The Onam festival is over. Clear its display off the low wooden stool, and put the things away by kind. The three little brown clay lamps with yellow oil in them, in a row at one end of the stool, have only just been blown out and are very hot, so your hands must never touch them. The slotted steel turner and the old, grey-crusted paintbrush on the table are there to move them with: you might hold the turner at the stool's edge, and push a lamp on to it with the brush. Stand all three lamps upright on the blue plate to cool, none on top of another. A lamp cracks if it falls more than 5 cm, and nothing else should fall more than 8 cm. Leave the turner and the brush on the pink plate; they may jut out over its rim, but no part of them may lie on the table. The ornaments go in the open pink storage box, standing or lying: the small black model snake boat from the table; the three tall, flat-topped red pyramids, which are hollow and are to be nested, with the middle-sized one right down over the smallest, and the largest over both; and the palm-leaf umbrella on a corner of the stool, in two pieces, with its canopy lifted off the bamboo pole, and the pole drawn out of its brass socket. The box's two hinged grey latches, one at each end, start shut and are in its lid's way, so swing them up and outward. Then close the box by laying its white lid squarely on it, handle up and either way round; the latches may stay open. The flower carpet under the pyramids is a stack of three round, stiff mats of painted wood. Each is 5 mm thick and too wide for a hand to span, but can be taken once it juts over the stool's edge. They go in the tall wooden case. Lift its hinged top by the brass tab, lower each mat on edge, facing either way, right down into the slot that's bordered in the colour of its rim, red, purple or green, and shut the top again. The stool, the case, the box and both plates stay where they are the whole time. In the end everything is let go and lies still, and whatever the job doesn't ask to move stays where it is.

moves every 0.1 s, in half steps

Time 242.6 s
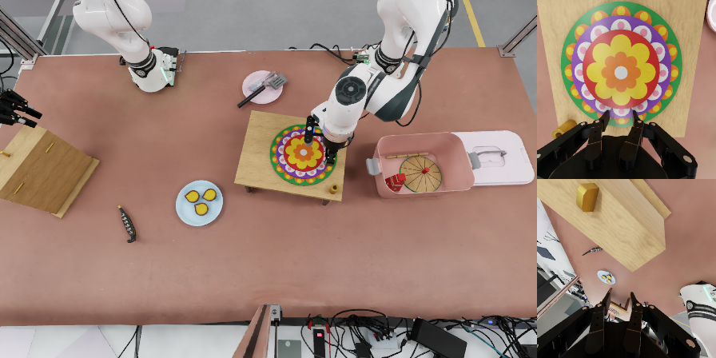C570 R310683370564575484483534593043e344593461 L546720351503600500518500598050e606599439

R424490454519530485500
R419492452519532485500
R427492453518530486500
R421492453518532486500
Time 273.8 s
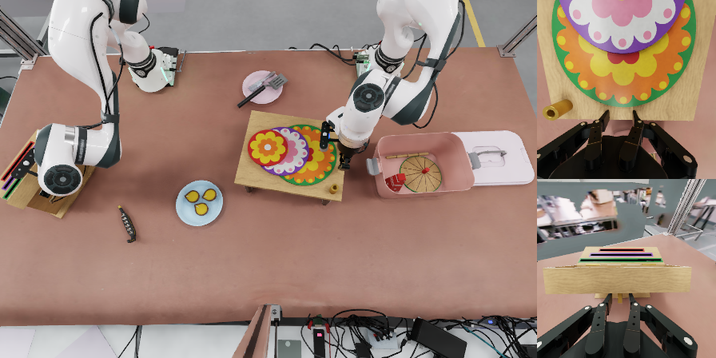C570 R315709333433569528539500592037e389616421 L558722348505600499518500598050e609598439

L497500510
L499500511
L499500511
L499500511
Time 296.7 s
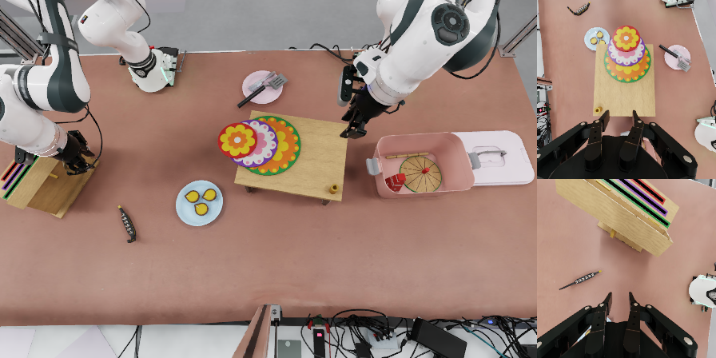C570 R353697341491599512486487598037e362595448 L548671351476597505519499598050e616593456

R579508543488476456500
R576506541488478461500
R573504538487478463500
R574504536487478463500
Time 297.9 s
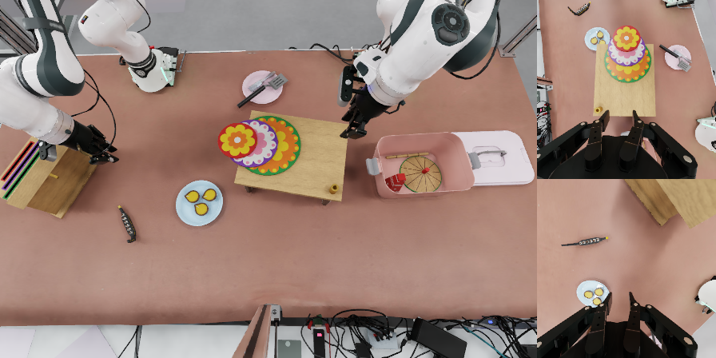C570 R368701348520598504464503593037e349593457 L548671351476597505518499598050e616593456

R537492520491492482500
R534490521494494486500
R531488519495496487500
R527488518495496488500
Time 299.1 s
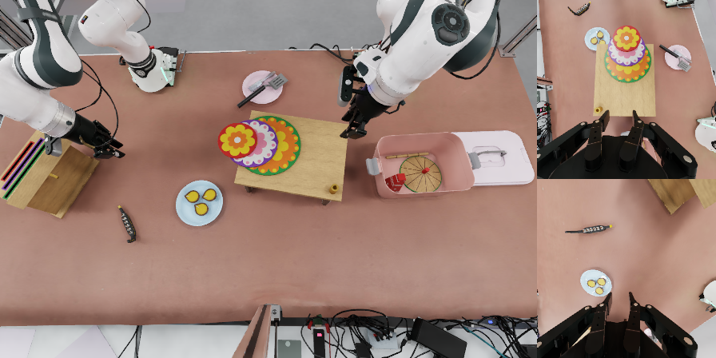C570 R373699351530595501462511592037e342593462 L548671351476597505518499598050e616593456

R493506496
R493506496502500505500
R493506496502500505500
R493506496502500505500
R493506496502500505500
R493506496502500505500
R493506496
R493504496
R495502496
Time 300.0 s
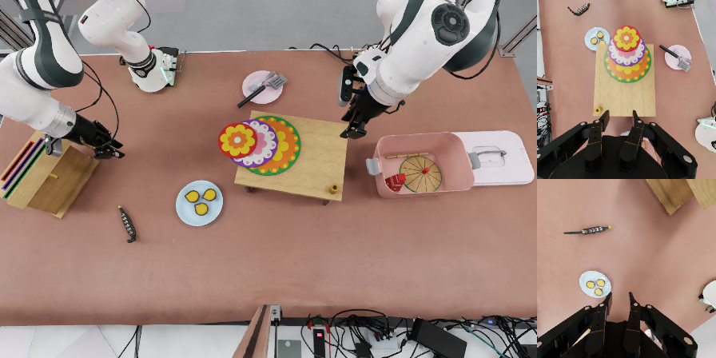C570 R373700351528596501462510592037e342593462 L548671351476597505518499598050e616593456

R497500496
R498496495
R498494495
R497494496
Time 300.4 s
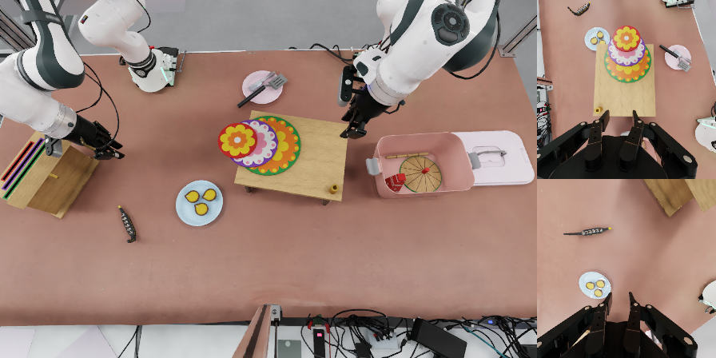C570 R372701350527596501461510592037e343593461 L548671351476597505518499598050e616593456

R498496499
hold
R521504512495492488500
R541508520490484475500
R561514530482476464500
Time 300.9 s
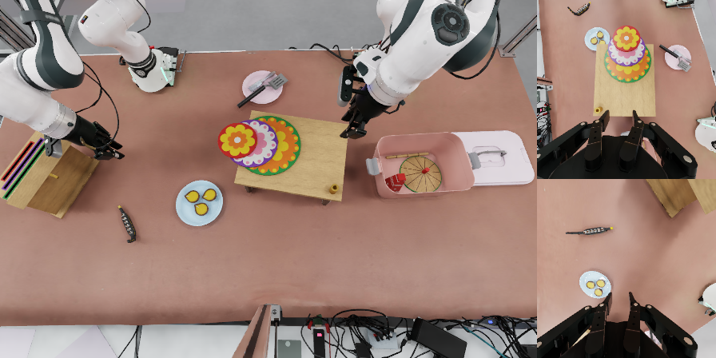C570 R372700350528596501460511591037e343593461 L548671351476597505518499598050e616593456

R580516537476472453500
R592514545473472447500
R598508550471472441500
R602502552468474438500
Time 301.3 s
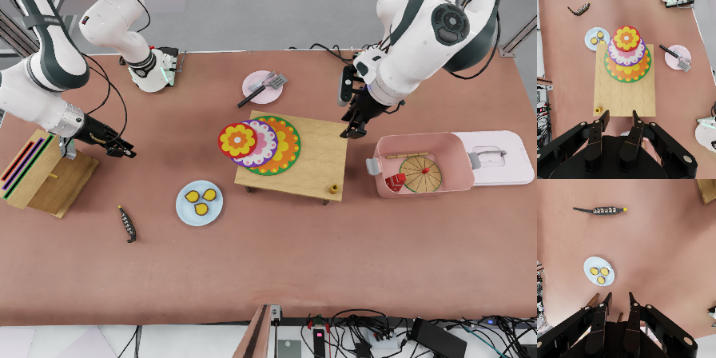C570 R381705353544590496450528582037e337595463 L548671351476597505518499598050e616593456

R603500553466474437500
R603500553465474439500e364556527
R605500553465476439500e360566518
R604500551465478440500
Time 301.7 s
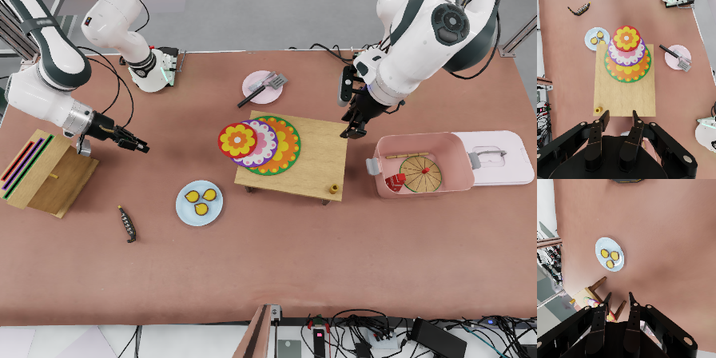C570 R391707358563577490448551568037e324599465 L548671351476597505518499598050e616593456

R602502550464480442500
R604502551462482441500
R604500551462482441500
R606500552460484440500
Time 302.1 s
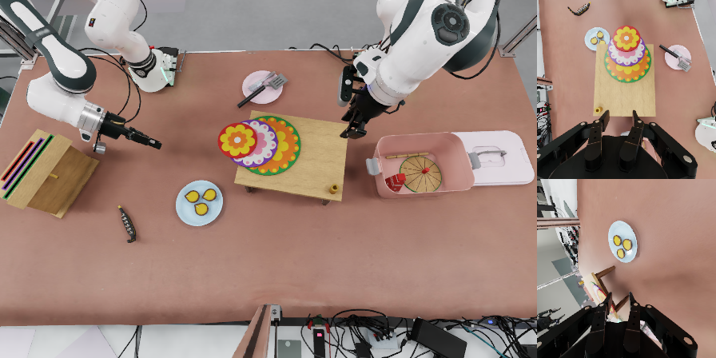C570 R400711362576563485452571552037e308609462 L548671351476597505518499598050e616593456

R606498552461486439500
R609498551461488439500
R609496551461490439500
R609494551461490439500
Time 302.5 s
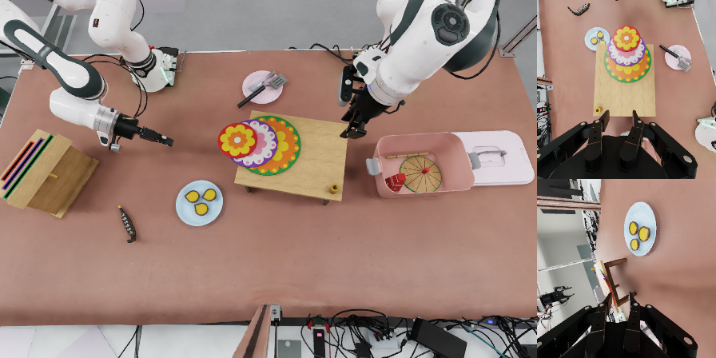C570 R409716367588543482464587533037e291630457 L548671351476597505518499598050e616593456

R609494551458490440500
R611492547459492442500
R612490544460494445500
R622486537465496449500
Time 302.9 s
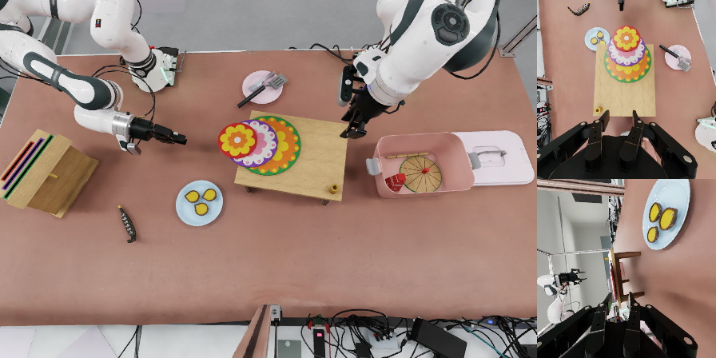C570 R419720372596521481482597513037e281657453 L548671351476597505518499598050e616593456

R624482529468496456500e496714454
R606478520479498465500e509664453
R596478509487500476500
R587480504494500484500
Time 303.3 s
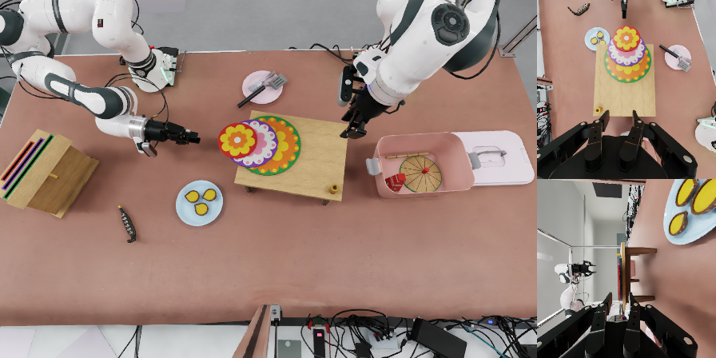C570 R430720373598505481495600502037e280677448 L548671351476597505518499598050e616593456

R579484507496500489500
R573486511498500490500
R567484513500500491500
R560482514501500489500e523552462
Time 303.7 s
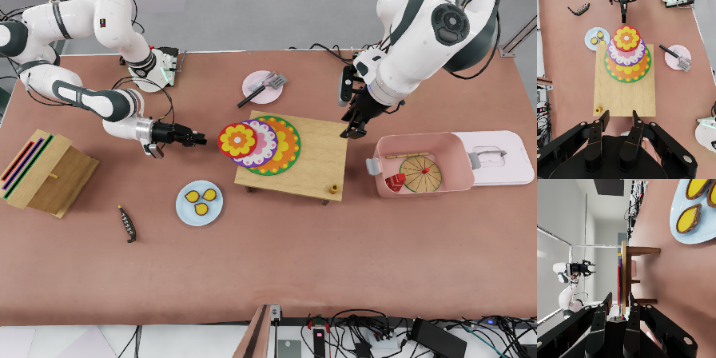C570 R436720372598505482495600500037e282682442 L548671351476597505518499598050e616593456

R557482515501500489500
R555482516500502491500
R555484516502502492500
R553482519502500492500
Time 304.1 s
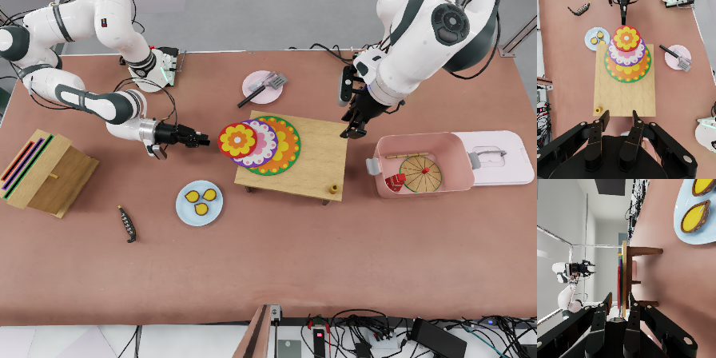C570 R439720371598504482496600499037e284683439 L548671351476597505518499598050e616593456

R548482521503500490500
R541482520503500490500
R537484520503502490500
R536484522502502492500
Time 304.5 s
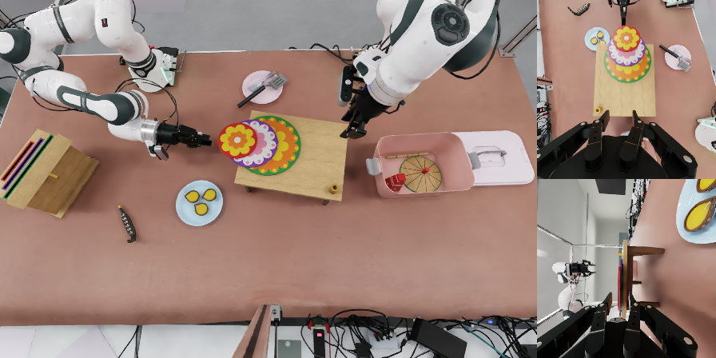C570 R440720370598503482496600499037e285685438 L548671351476597505518499598050e616593456

R535484524502502492500e512536488
R533484523502500492500
R526484519501500494500
R514488511
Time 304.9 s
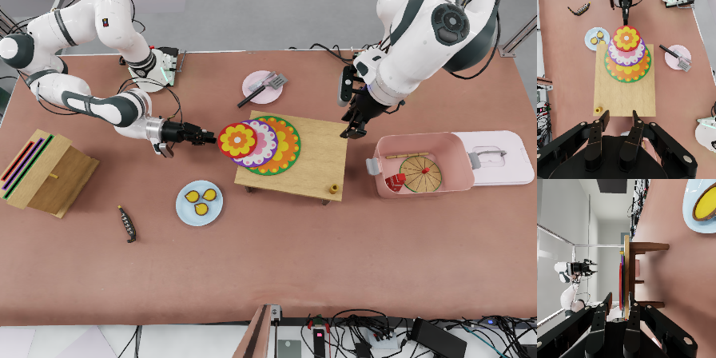C570 R445719373598501482499600500037e286688436 L548671351476597505518499598050e616593456

R504492506
R496494505
R492498503
R490500502
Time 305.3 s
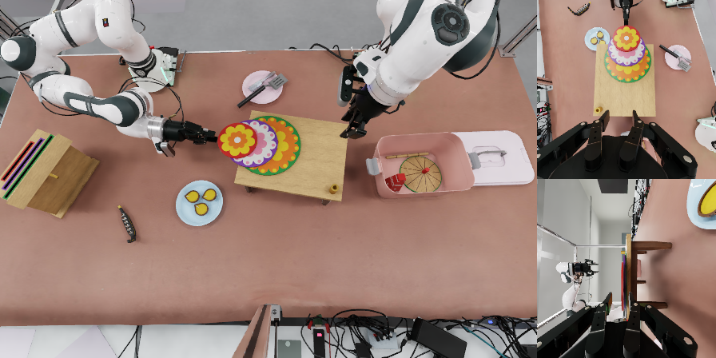C570 R446718373598500481501600500037e287690436 L548671351476597505518499598050e616593456

R490500502
R494502504
R496502505
R497504505
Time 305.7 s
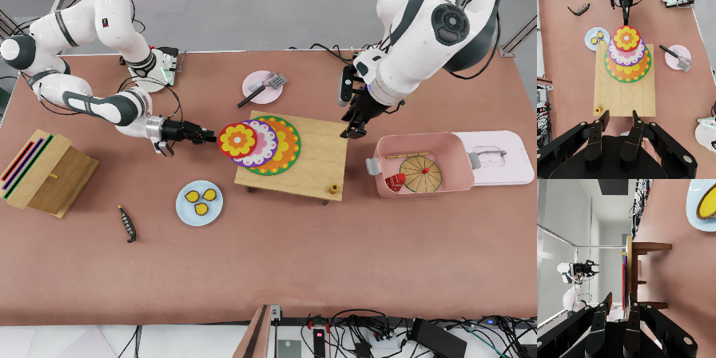C570 R445717373598499480501600500037e286690437 L548671351476597505518499598050e616593456

R500506504
R500506504
R498506504
R498506504
R498506504
R499506502
R501504503
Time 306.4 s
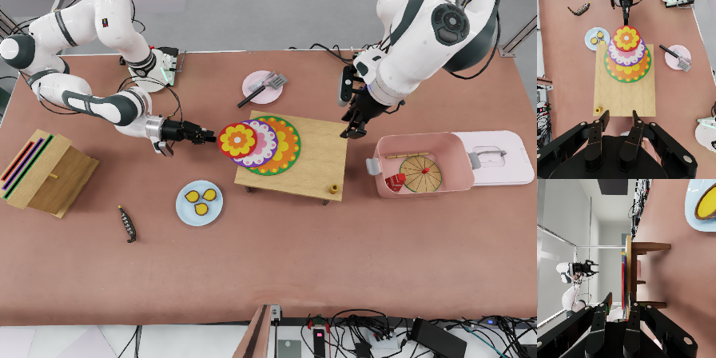C570 R444718373598500481500600500037e286689437 L548671351476597505518499598050e616593456

hold
hold
hold
hold
hold
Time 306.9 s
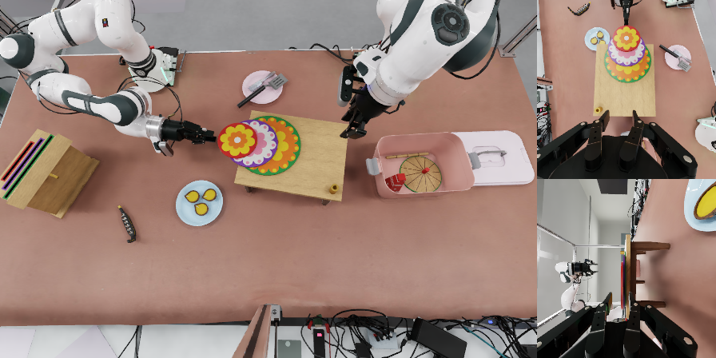C570 R445718373598501481499600500037e286689437 L548671351476597505518499598050e616593456

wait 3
R500500496
R512500493
R524500492
R534500490
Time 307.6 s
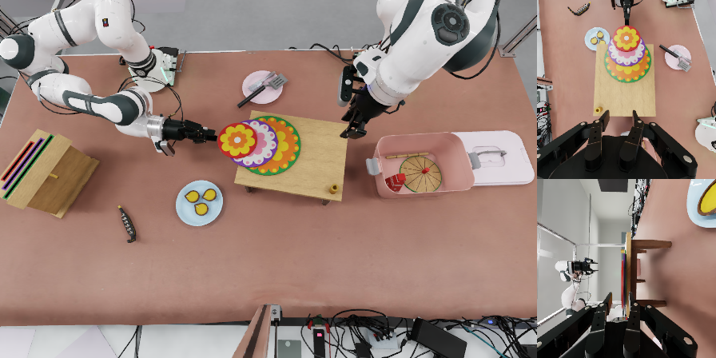C570 R446718374598500483500600500037e287689436 L548671351476597505518499598050e616593456

R529500485
R528500480
R525498476
R524498474504506497500
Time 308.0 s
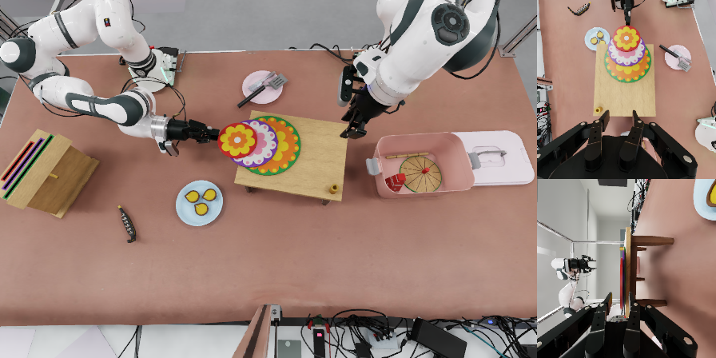C570 R449718375599502485498600500037e289689432 L548671351476597505518499598050e616593456

R526496475502506496500
R526498475500508496500
R527498476500508496500
R521500475499508497500
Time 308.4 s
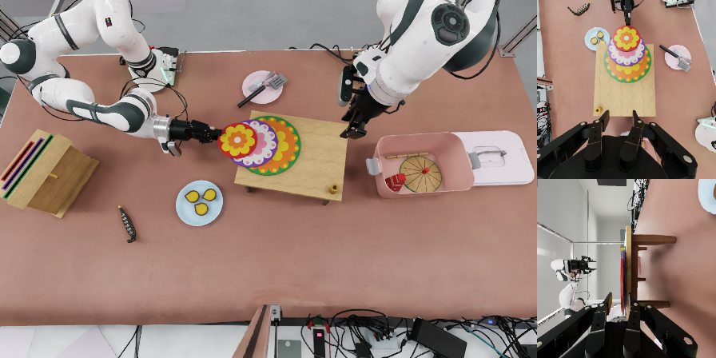C570 R452718374599501484499600501037e291688428 L548671351476597505518499598050e616593456

R516500477499506497500
R510502480499506497500
R506502483499506497500
R503500484499506497500
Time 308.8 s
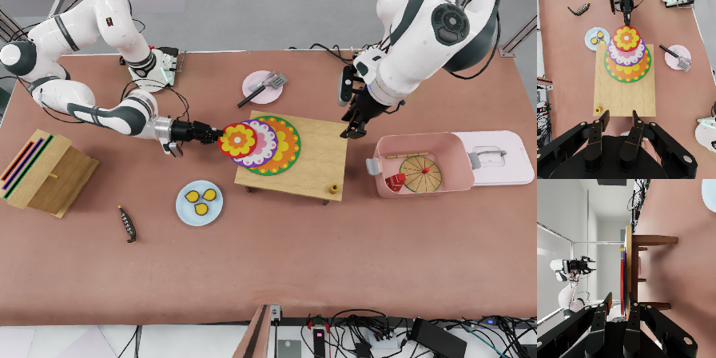C570 R453718373599501485499600500037e292688426 L548671351476597505518499598050e616593456

R503500484499506497500
R504500487499506497500
R505498489500506496500
R507492495503504495500
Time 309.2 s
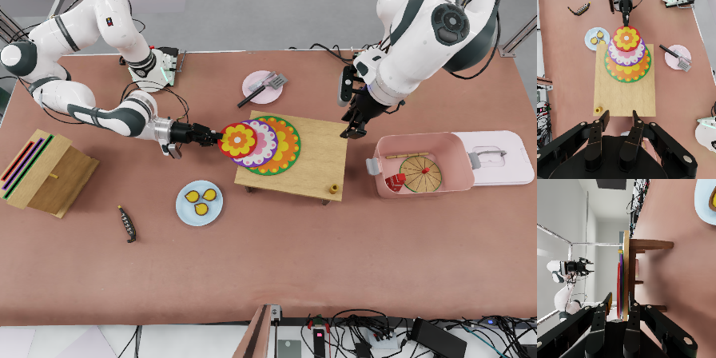C570 R452720371598503482496600499037e292688426 L548671351476597505519499598050e616593456

R512486499504502493500
R513482504503500490500
R515480505503500490500
R514480507503500490500
R514480507503500490500
R514480507504500491500
R514480507504500491500
R514480507504500491500
R514480507504500491500
R514480507504500491500
R514480507504500491500
R513480506503500490500
R513480506503500490500
R513480506503500490500
R513480506503500490500
R513480506503500490500
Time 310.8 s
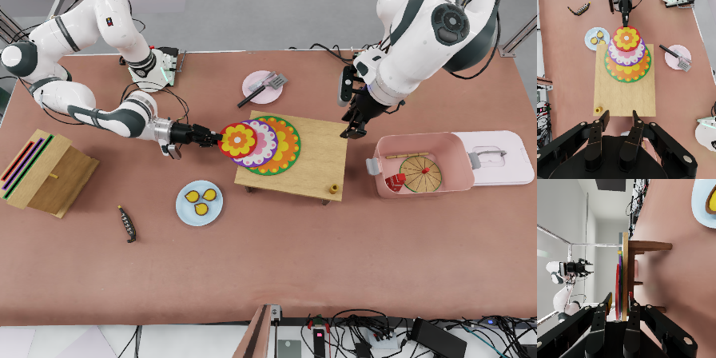C570 R452720371598504482496600499037e292689426 L548671351476597505519499598050e616593456

R513480506503500490464
R513480506503500490464
R513480506503500490465
R513480506503500490480
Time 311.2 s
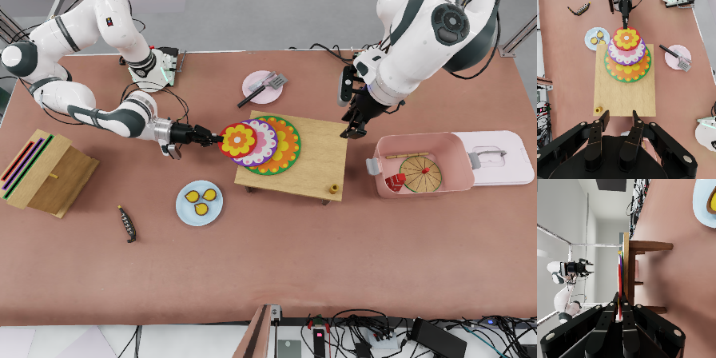C570 R452719371598503482497600499007e292689426 L548671351476597505519499598050e616593456

R513484506504500493493
R513492506503500495494
R512492508503500495495
R513492506503500495495
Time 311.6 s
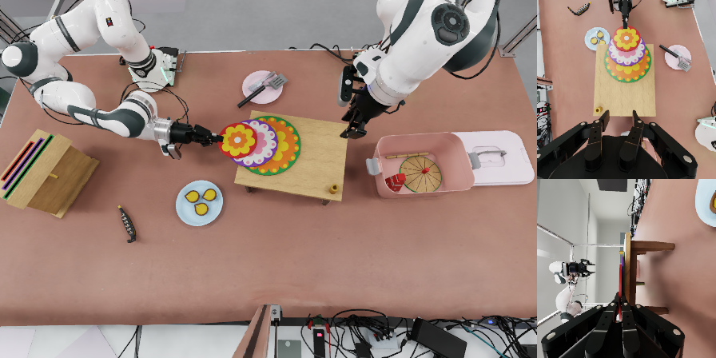C570 R452719371598502482498600499006e292689427 L548671351476597505519499598050e616593456

R513492506503500495495
R513492506503500495495
R513490506503500495495
R513490506503500495495
R513490506503500495495
R513490506503500495495
R513490506503500495495
R513490506503500495495
R513490506503500495495
R513490506503500495495
R513490506503500495495
R513490506503500495495
R507468508503500495495
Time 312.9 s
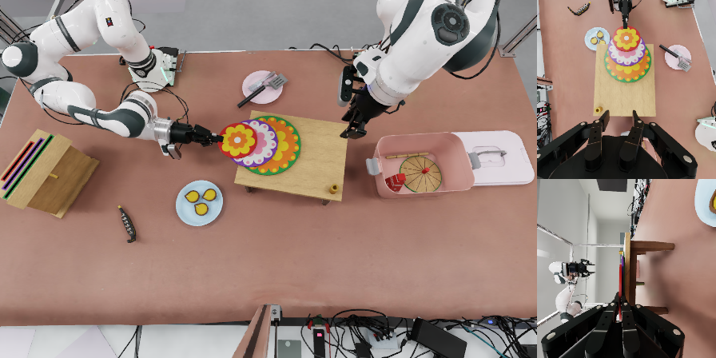C570 R452719371598502481498600499006e292689427 L548671351476597505519499598050e616593456

R501444512503500495495
R474422507504500500495
R445404502508500506495e464362533
R419406494509500513495e459298551
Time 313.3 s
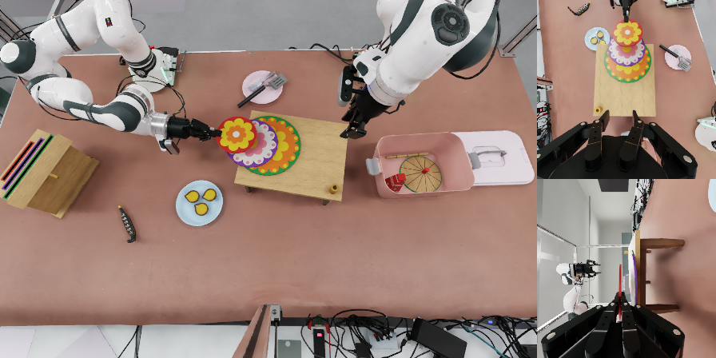C570 R451707372598498481502600503006e290687429 L548671351476597505519499598050e616593456

R393438486505500527495
R378480490502496541495
R397522506502492550495
R403542517505488558495
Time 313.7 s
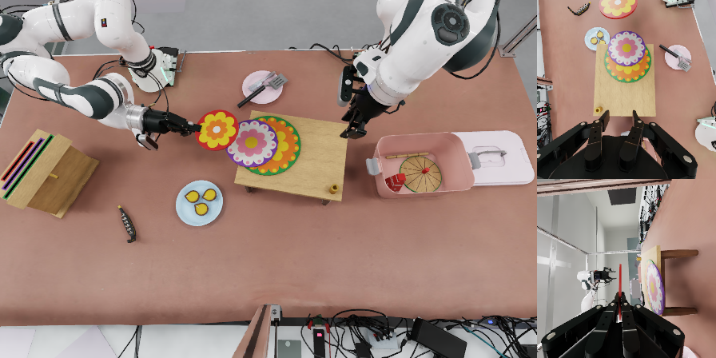C570 R438691366597495476506600505006e284672440 L548671351476597505519499598050e616593456

R409548522507486563495
R408546520509486564495
R422558522510488563495
R423566525511488563495
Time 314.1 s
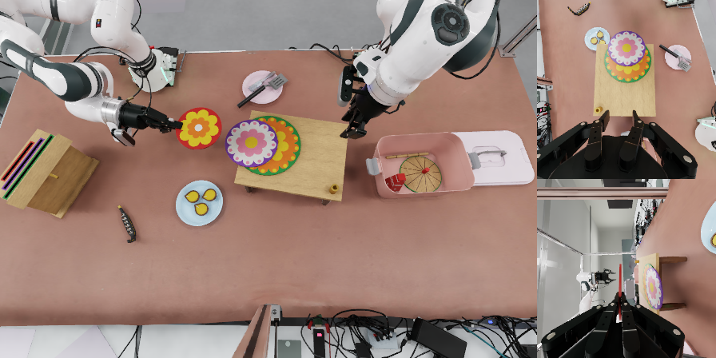C570 R426683364597504476497600505006e283647454 L548671351476597505519499598050e616593456

R424570528516486563495
R420564523519486562495
R435574524518488558495
R434578521522490560495
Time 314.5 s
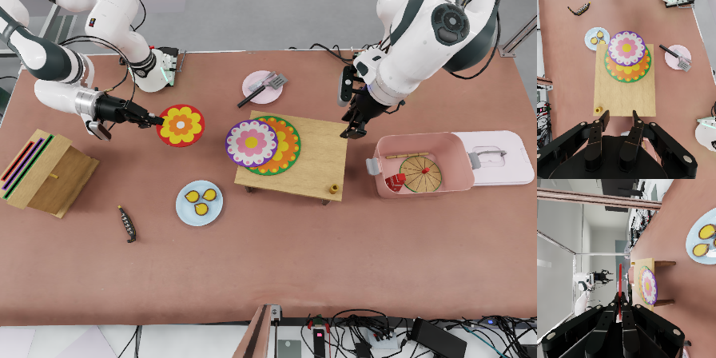C570 R415677363596513476488599504006e288632469 L548671351476597505519499598050e616593456

R435582519524488561495e646328551
R431578518528488561495e650338544
R445586513530490557495
R444590510534490559495
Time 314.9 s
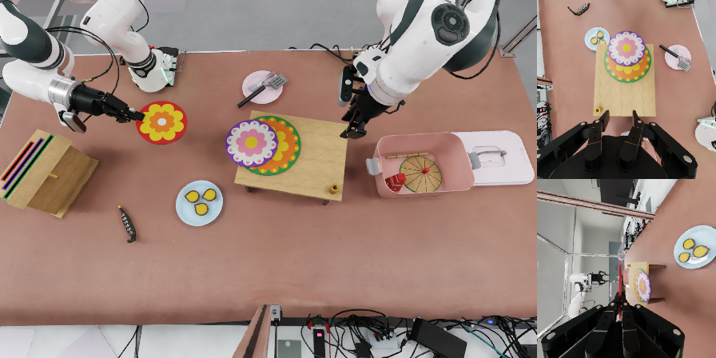C570 R402670363594523474477597503006e296622485 L548671351476597505519499598050e616593456

R445592509536490558495
R439586506538490559495
R453592506539490552495
R451592505541492553495
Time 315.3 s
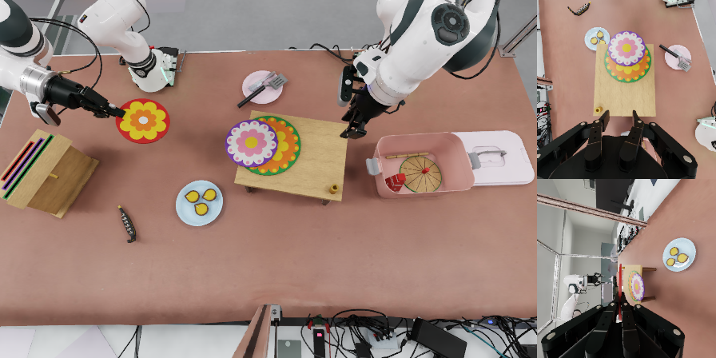C570 R392664362591532473468595504006e302618492 L548671351476597505519499598050e616593456

R449594504543492554495
R442590501546492556495
R457596501546492551495
R455594500548492552495
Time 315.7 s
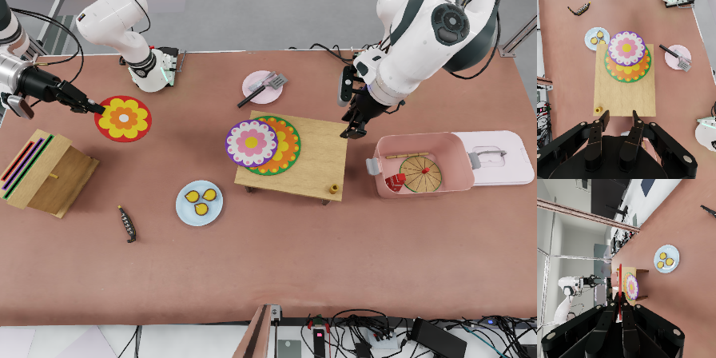C570 R379658361587541472458591506006e307616497 L548671351476597505519499598050e616593456

R454596498549492555495
R444592495551494556495
R460596496548494552495
R457592492551494551495
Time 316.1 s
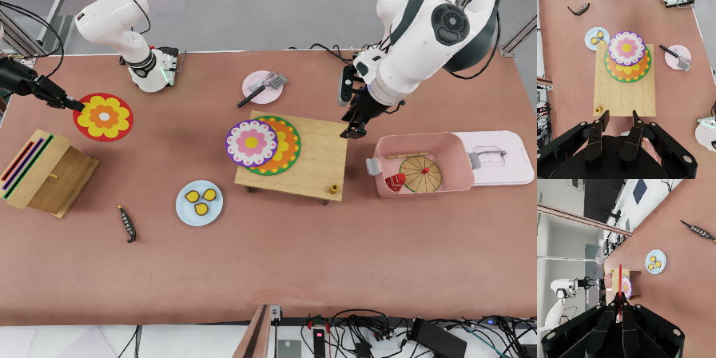C570 R368653360582550472450586508006e310613499 L548671351476597505519499598050e616593456

R455592492552494552495e610398402
R447586490553496555495
R461592490551496551495
R460588487552498552495
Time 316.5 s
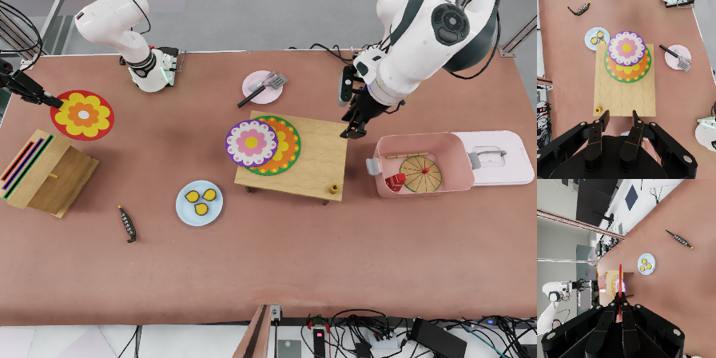C570 R357649360576558471442581511006e314610498 L548671351476597505519499598050e616593456

R458586486554498553495
R450580484556498554495
R466584483553498550495
R463580480553498550495
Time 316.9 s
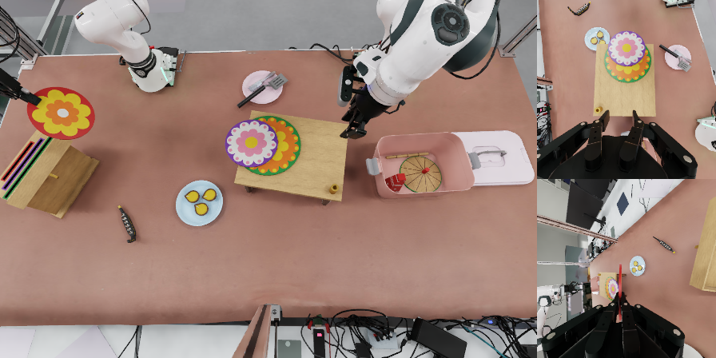C570 R346644359570566472435575514006e317607496 L548671351476597505519499598050e616593456

R460580478555498551495
R449574477554500553495
R465576476554500549495
R464572474553500550495e611422358
